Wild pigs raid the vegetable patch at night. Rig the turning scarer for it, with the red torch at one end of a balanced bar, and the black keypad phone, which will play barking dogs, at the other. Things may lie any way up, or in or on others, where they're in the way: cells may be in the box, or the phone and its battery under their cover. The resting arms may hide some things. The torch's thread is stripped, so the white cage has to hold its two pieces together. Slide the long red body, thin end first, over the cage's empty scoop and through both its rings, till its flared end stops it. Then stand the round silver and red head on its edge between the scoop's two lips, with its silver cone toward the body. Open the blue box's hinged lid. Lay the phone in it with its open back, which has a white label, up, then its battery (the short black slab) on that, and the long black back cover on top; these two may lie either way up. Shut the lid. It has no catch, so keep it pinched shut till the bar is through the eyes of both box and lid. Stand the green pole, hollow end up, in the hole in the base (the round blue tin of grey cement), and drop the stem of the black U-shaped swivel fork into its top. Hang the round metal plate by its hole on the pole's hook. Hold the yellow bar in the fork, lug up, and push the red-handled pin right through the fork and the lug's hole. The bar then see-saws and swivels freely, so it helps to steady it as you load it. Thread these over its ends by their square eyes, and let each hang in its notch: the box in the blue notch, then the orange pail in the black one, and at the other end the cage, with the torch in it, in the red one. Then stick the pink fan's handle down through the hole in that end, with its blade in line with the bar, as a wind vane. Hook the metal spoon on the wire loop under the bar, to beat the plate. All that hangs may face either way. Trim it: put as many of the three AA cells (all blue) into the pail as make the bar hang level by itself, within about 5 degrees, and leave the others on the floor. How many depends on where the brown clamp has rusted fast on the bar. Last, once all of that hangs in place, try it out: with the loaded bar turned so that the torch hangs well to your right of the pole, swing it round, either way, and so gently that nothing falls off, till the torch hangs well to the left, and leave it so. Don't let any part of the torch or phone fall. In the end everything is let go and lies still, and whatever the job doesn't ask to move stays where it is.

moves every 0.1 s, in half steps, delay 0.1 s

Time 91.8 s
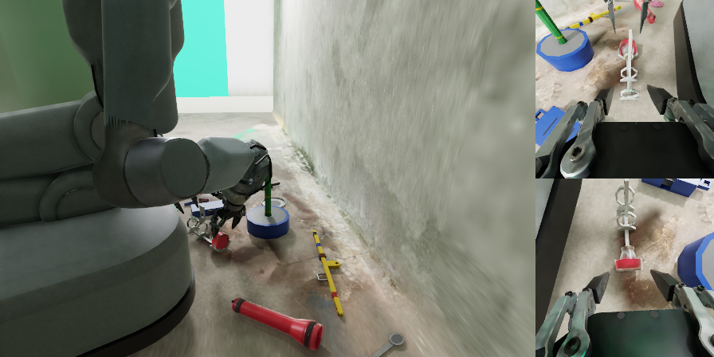C521 R469621446470591530569499572074e461532341 L435618477555564447431500428058e366487542

L500518498e496516491
L500520498e496520489
L502520500
L502520500
L502520498
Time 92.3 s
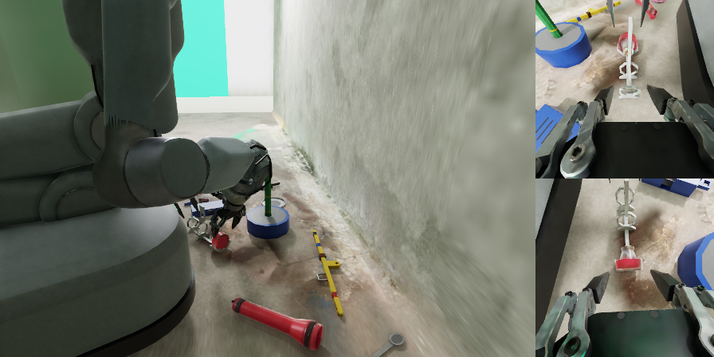C521 R469621446470591530569499572074e461532341 L435622477555564447431500428058e366490541

L502520498
L504520501
L504516501
L502516500
L502516500
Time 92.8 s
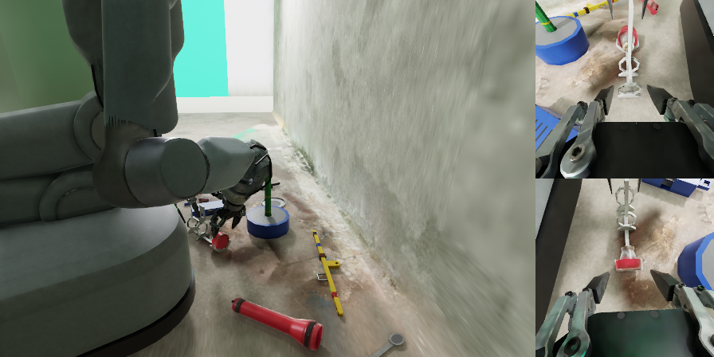C521 R469621446470591530569499572074e461532341 L436627476555564447431500428058e368494539

L502516500
L502514502
L502510502
L502504502500498500460
L500502500500498500460
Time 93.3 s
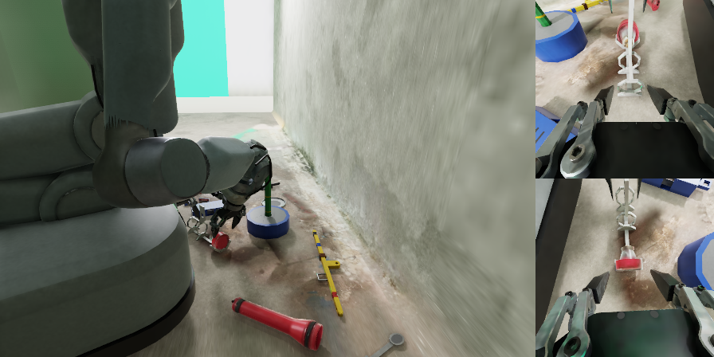C521 R469621446470591530569499572074e461532341 L436630476555564447431500428053e369497538

L500500500500498500460
L502500502500498500460
L502500502500498500460
L502500502500498500460
hold
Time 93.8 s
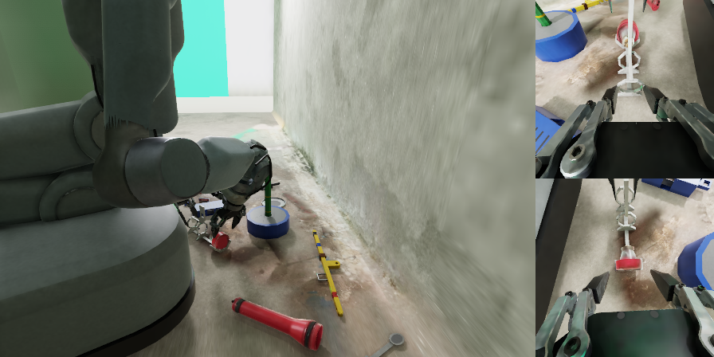C521 R469621446470591530569499572074e461532341 L436630476555564447431500428043e369497538

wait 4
R500506502
R497512504
R495514505
R494514507
R494514507498498502500
R495514505
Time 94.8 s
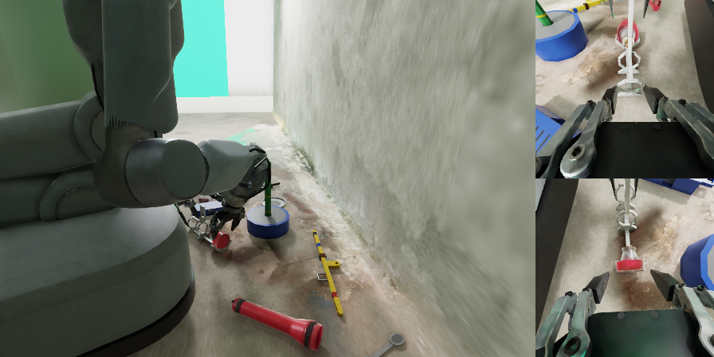C521 R468624447470591529569500572074e461532342 L437630476556564448431500427043e369497538

R497514505
R497514504
R497512505e509500504
R497514505e509500504
R495514503
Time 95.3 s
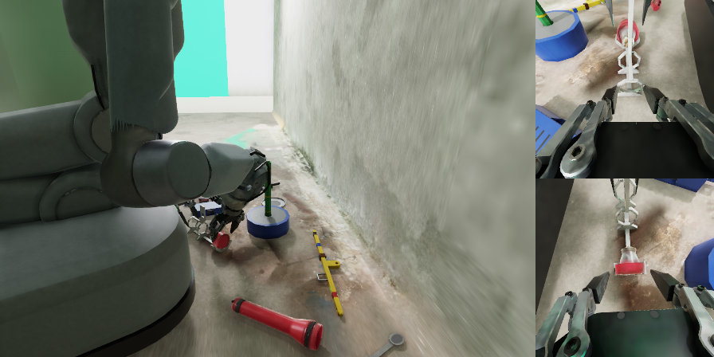C521 R467627448469591529569500572074e462533344 L437630476556564448432500427043e369497538

R493514503
R493512505
R495514505
R497508504500498500460
R500502502500498500460
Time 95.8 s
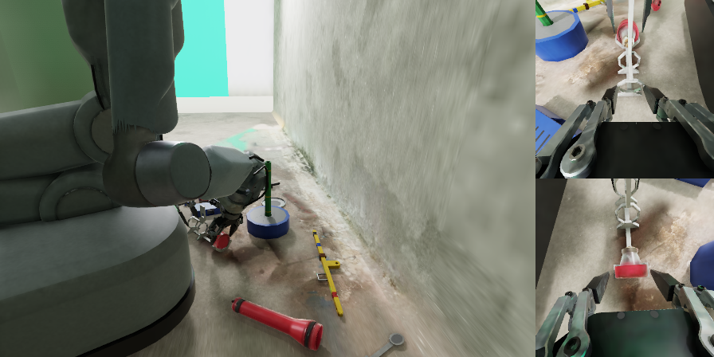C521 R466630449469591528569501572074e462534345 L437630476556564448432500427043e369497538

R502500502500500498460
R498502500500500500460
R496502499500500500460
R498500500500500500460
hold
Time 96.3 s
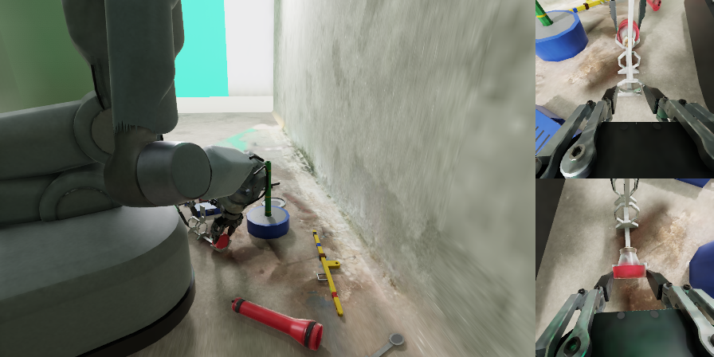C521 R467630449470591529569500573055e462534346 L437630476556564448432500427043e369497538

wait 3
R498488500
R498476500
R508472493
R517474487
R535486470
R547494461
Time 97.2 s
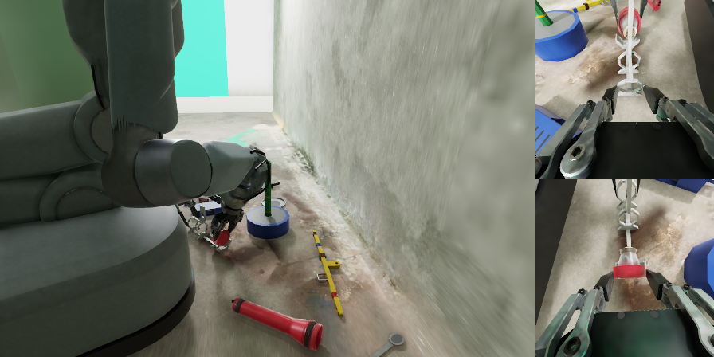C521 R468625447469591528568500573055e463532343 L437630476556564448432500427043e369497538

R560500457
R563502462
R543502478
R548502484
R559502484e540490496
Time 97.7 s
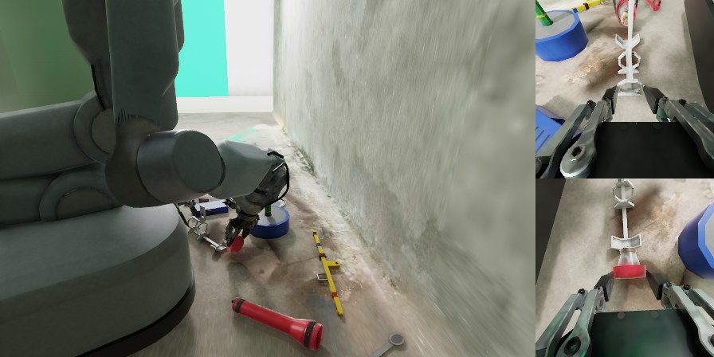C521 R480625438469591528569500573055e468529338 L437630476556564448432500427043e369497538

R565504481e540490496
R565504481
R563504483
R565504481
R563502483
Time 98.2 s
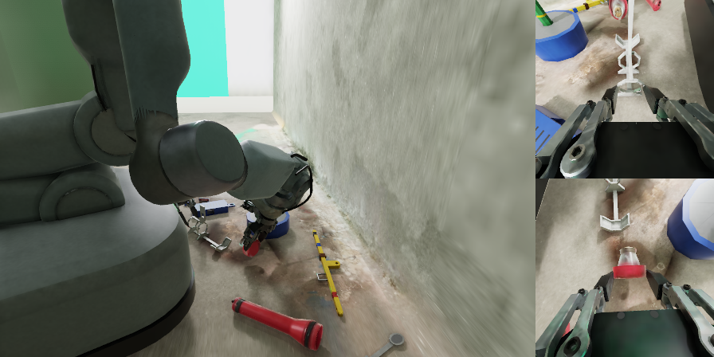C521 R494626434469591528568500573055e476527338 L437630476556564448432500427043e369497538

R565504481
R563504483e538488502
R557502483e538486502
R548502486
R546504487
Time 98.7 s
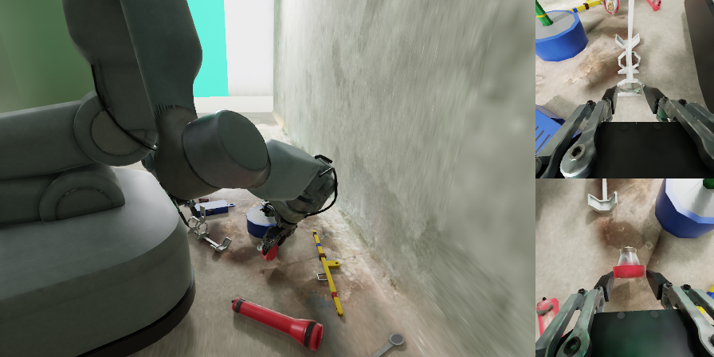C521 R506626430469591529569500573055e483525338 L437630476556564448432500427043e369497538

R537502489
R528500492
R522504494
R519508496e520494504
R517510497e520492504
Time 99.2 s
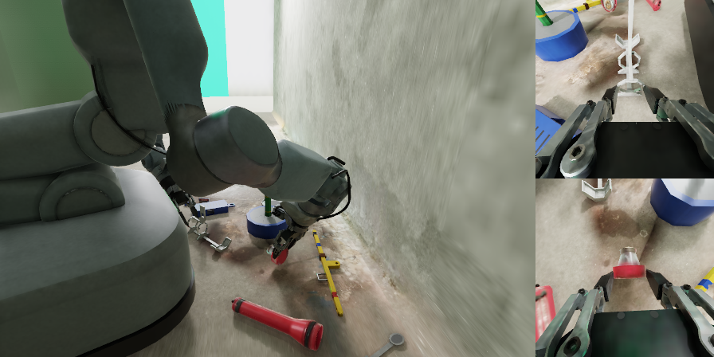C521 R514628427469591528569500573055e486525340 L437630476556564448432500427043e369497538

R515510497
R509512498
R506512501
R502512502
R502508502
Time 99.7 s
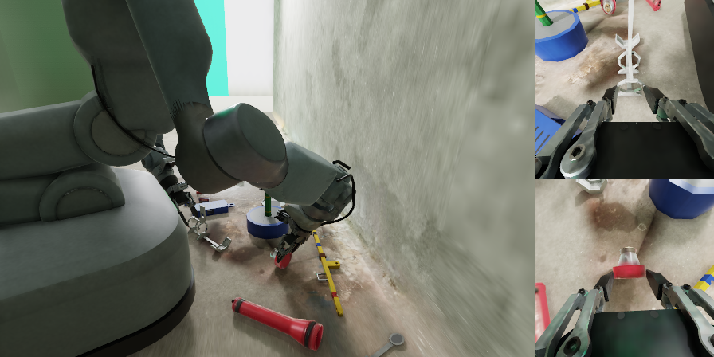C521 R516630426469591528569500573055e489524340 L437630476556564448432500427043e369497538

hold
hold
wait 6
R502500500
R502500500500500500514
R504500503500500500514
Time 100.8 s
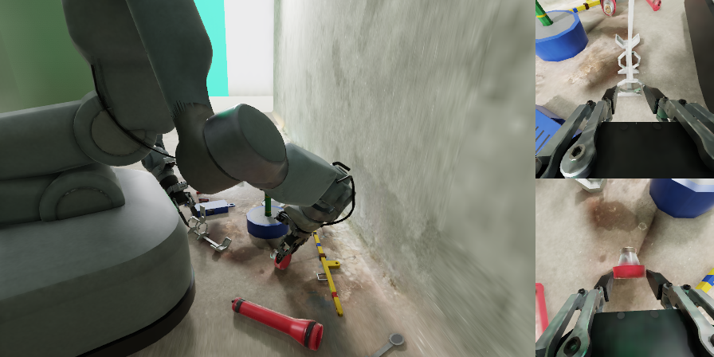C521 R516631426469591528569500573055e489524341 L437630476556564448432500427043e369497538

R504500503500500500512
R502498500
hold
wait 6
R505472495500500500508
R510446490500500500508
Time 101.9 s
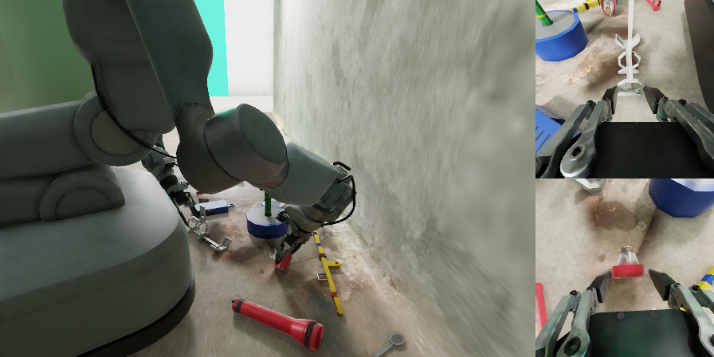C521 R517631427469591528569500573067e489524341 L437630476556564448432500427043e369497538

R521444470500498498506
R519454449500494498500
R516474432498494498500
R513490429499494496500e512456453
R511498429498492498500e513456456
